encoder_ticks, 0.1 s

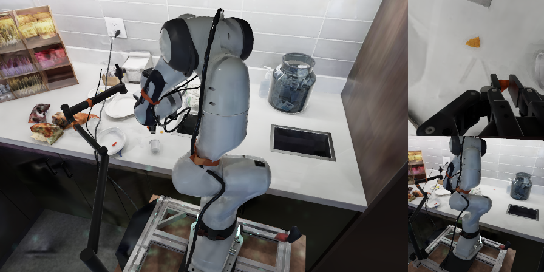R joints 16 16 28 -140 -20 166 -50, 356 401 61, 11 18 -98, -92 -35 -17, 18. Camera -397 -75 877, 68 21 -71, 29 -96 0
2234,2226,2369,450,1821,3940,1478,18

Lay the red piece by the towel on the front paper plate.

2328,2185,2289,400,1801,4014,1683,18
